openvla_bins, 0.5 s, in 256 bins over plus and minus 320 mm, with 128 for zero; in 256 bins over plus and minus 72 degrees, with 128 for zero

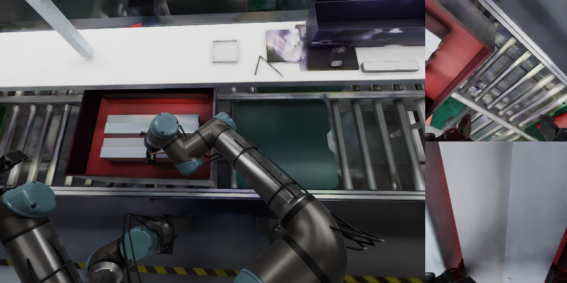R -262 32 844, -42 26 87, -2 96 -30, 86. L -614 75 622, -27 -13 95, -76 64 -13, 88. Camera 1037, -7 -28 -96

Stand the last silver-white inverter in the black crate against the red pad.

128 128 130 128 128 128 132 128 128 128 128 128 128 255
